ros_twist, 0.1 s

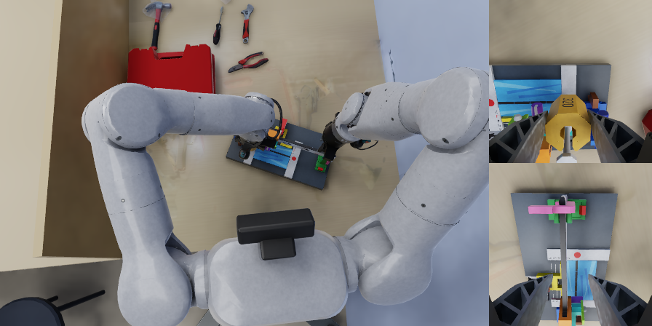R 329 -213 174, 9 19 -98, -90 43 0, 33. L 369 -10 143, 10 -2 -99, 42 91 2, 38. Camera 22 50 1057, 30 -3 -95, -10 -99 0

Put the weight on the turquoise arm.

right_twist: {linear: {x: 0.000, y: 0.000, z: 0.000}, angular: {x: 0.00, y: 0.00, z: 0.00}}
right_gripper: {position: 0.034}
left_twist: {linear: {x: 0.015, y: -0.010, z: -0.004}, angular: {x: 0.00, y: 0.00, z: 0.00}}
left_gripper: {position: 0.000}
